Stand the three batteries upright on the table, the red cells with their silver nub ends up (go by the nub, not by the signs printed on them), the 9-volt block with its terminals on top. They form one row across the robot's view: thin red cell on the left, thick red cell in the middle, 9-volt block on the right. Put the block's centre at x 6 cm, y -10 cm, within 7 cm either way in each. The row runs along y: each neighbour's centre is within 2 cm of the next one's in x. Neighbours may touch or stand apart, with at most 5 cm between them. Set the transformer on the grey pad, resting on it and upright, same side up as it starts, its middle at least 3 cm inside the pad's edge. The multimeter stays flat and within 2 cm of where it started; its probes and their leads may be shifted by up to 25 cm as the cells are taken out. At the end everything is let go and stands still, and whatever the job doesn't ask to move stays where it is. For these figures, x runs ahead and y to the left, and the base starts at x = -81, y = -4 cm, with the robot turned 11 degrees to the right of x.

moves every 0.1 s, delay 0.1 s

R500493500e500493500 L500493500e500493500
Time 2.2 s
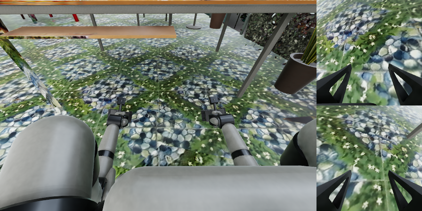C545 R581652384514565575598481499089e570599266 L438653382485566574598521501089e451599265

R498488499e500486500 L501487500e500486500
R497483499e500480500 L501481500e500480500
R498480499e500478500 L500479500e500478500
R499480498e500478499 L500478500e500478500
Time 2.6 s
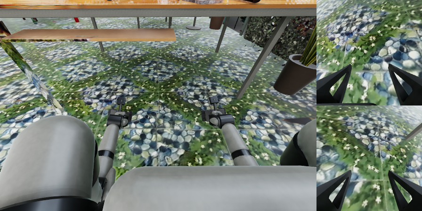C545 R581652384514565575598481499089e570600266 L438653382485566574598521501089e451600265

R499480498e500478499 L501478500e500478500
R499480499e500478500 L501479500e500478500
R499479500e500478500 L501479500e500478500
R498480499e500478500 L500479500e500478500
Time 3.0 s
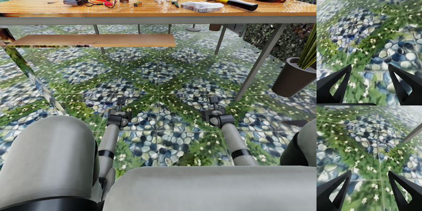C545 R581652384514564575598481499089e570600266 L438653382485566574598521501089e451600265

R498480499e500478500 L500478500e500478500
R499480499e500478500 L501478500e500478500
R499480499e500478500 L501479500e500478500
R498480499e500478500 L501479500e500478500
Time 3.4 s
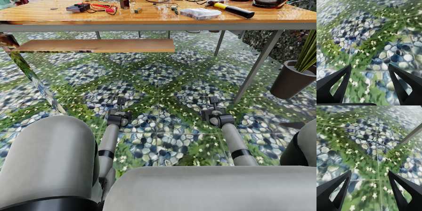C545 R581652384514564575598481499089e570600266 L438653382485566574598521501089e451600265

R498480499e500478500 L501479500e500478500
R499480499e500478500 L501478500e500478500
R499480499e500478500 L500478500e500478500
R498480499e500478500 L500478500e500478500
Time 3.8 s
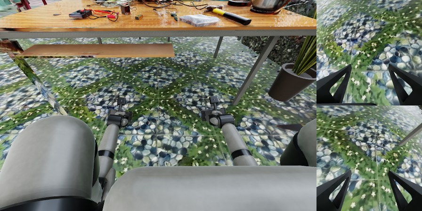C545 R581652384514564575598481499089e570600266 L438653382485566574598521501089e451600265

R498480499e500478500 L501478500e500478500
R498480499e500478500 L501478500e500478500
R498480499e500478499 L500478500e500478500
R499480499e500478499 L500478500e500477500
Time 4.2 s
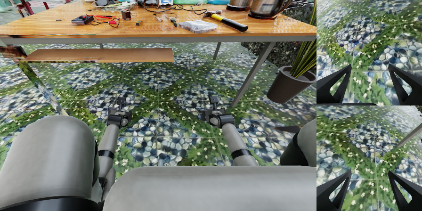C545 R581652384514564575598481499089e570600266 L438653382485566574598521501089e451600265

R499480499e500478499 L501478500e500477500
R498480498e500478499 L501479499e500478500
R498480498e500478499 L500478500e500478500
R498479499e500478500 L500478500e500478500
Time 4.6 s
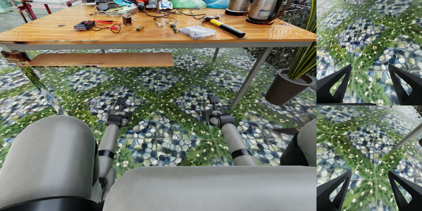C545 R581652384513564575598481499089e570600266 L438653382485566574598521501089e451600265

R499479500e500478500 L501478500e500478500
R499479500e500478500 L500479500e500478500
R499480499e500478500 L500478500e500478500
R499480499e500478500 L501478500e500477500
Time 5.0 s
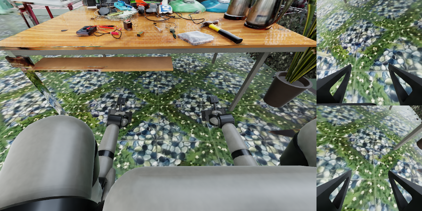C545 R581652384513564575598481499089e570600266 L438653382485566574598521501089e451600265

R499480499e500477500 L500478500e500477500
R499480499e500478500 L500478500e500478500
R499480499e500478500 L501478500e500478500
R499480499e500478500 L501479500e500478500
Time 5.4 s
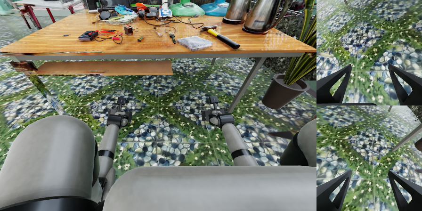C545 R581652384513564575598481499089e570600266 L438653382485566574598521501089e451600265

R499480499e500478500 L500479500e500478500
R500480499e500478500 L500478500e500478500
R500480499e500478500 L501478500e500478500
R499479499e500478500 L501479500e500478500
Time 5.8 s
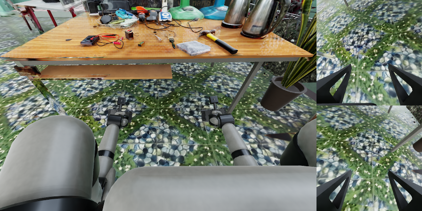C545 R581652384513564575598481499089e570600266 L438653382485566574598521501089e451600265

R499480499e500478500 L500478500e500478500
R500479499e500478500 L500478500e500478500
R500479499e500477500 L501479499e500478500
R499479499e500477500 L501479500e500478500
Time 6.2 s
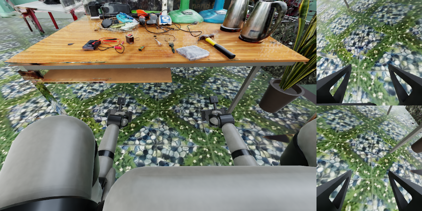C545 R581652384513564575598481499089e570600266 L438653382485566574598521501089e451600265

R500479500e500478500 L500478500e500478500
R500479500e500478500 L500478500e500478500
R499479499e500478500 L500479500e500478500
R499479499e500478500 L501478500e500478500
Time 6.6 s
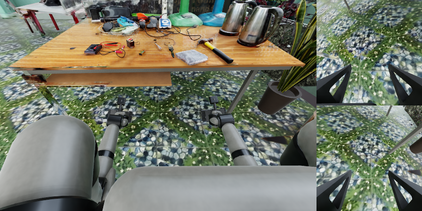C545 R581652384513564575598481499089e570600266 L438653382485566574598521501089e451600265

R500479499e500478500 L501478500e500478500
R500479500e500478500 L500479500e500478500
R500479500e500477500 L500478500e500478500
R499479499e500478500 L501478500e500478500
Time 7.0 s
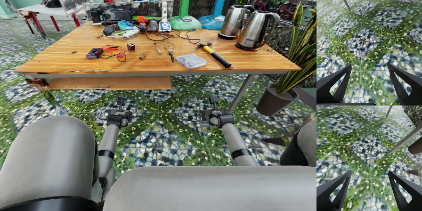C545 R581652384513564575598481499089e570600266 L438653382485566574598521501089e451600265

R499479499e500478500 L501478500e500478500
R500479500e500478500 L500479500e500478500
R500479500e500477500 L500479500e500478500
R499479499e500478500 L501478500e500478500
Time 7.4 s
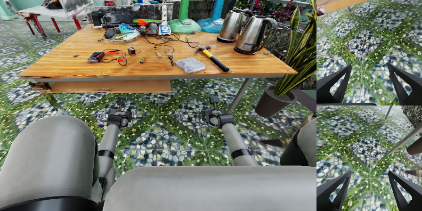C545 R581652384513564575598481499089e570600266 L438653382485566574598521501089e451600265

R499479499e500478500 L501478500e500478500
R500479499e500478500 L500478500e500478500
R500479500e500477500 L500479499e500478500
R500479500e500477500 L501479499e500478500
